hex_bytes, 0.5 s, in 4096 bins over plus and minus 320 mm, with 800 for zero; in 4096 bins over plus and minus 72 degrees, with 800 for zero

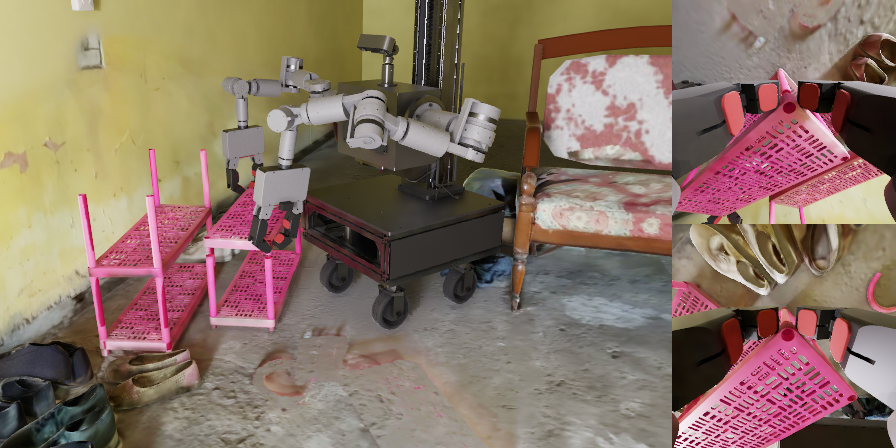R -383 744 2402, -1 100 3, 76 -1 65, 3. L -204 739 1777, -17 98 6, -78 -10 -62, 3. Camera 1042, 0 34 94, 100 0 0

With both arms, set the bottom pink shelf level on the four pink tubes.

802805811800800800FFF8067FB810800800800FFF
